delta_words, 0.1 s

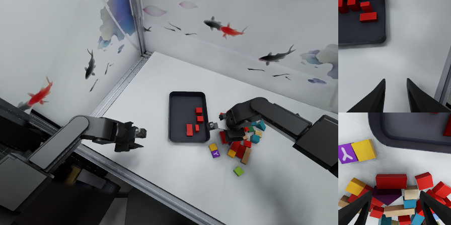R 253 625 249, 0 100 2, -9 -1 100, 74. L -110 570 187, 57 82 6, -4 10 -99, 32. Base. Camera 682, 0 87 49, 100 0 0

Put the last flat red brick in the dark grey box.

R down 1 near 1 open 1 L right 0 open 1 B500500500
